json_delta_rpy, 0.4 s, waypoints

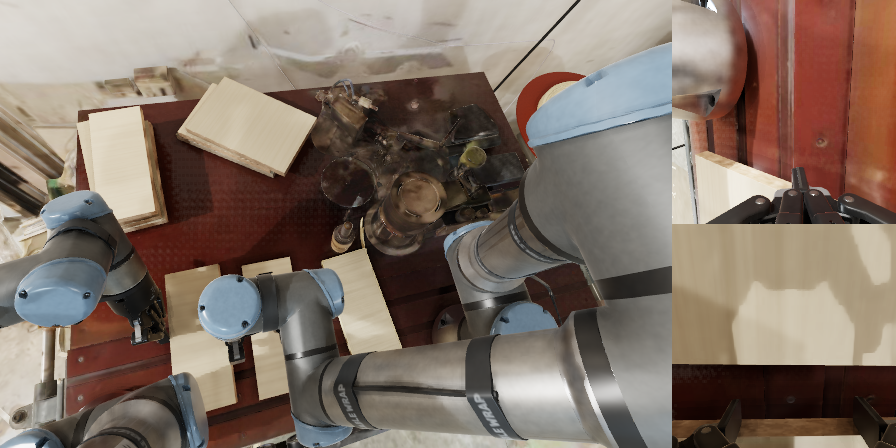R 147 129 24, 0 17 -98, -100 -1 0, 88. L 152 260 38, -58 -5 -81, 81 0 -58, 0. Camera 88 0 747, 31 -18 -93, -23 -97 11

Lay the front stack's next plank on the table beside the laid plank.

{"right": {"position": {"x": -11.9, "y": 2.3, "z": -14.5}, "rotation": {"roll": 1.0, "pitch": -0.2, "yaw": -0.5}}, "left": {"position": {"x": -9.6, "y": -7.3, "z": -18.2}, "rotation": {"roll": -0.5, "pitch": -0.1, "yaw": 0.4}}}
